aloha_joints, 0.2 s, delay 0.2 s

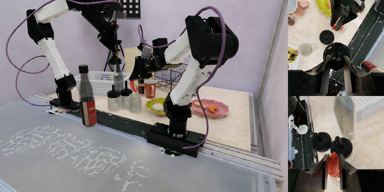R joints 47 54 24 11 -31 2, 142 -21 173, 17 95 -27, 95 -23 -21, 15. L joints -77 68 84 -62 -12 -11, 96 40 304, 36 -61 -70, -86 -50 -1, 20. Camera -565 -474 383, 82 45 -34, 48 -87 0
[-1.336, 1.182, 1.466, -1.085, -0.213, -0.196, 0.24, 0.826, 0.935, 0.426, 0.193, -0.534, 0.036, 0.18]

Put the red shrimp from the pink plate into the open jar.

[-1.336, 1.182, 1.466, -1.085, -0.213, -0.196, 0.00, 0.830, 0.983, 0.326, 0.377, -0.538, 0.030, 0.00]
